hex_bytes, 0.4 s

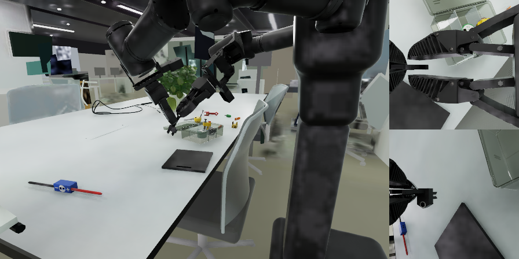R -49 153 764, -68 70 -23, 42 11 -90, 17. L -80 182 754, 40 87 30, 40 13 -91, 6. Camera 297, 0 28 96, 100 1 0

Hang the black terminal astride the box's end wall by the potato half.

805801853800800800FFF8017FC801800800800FFF
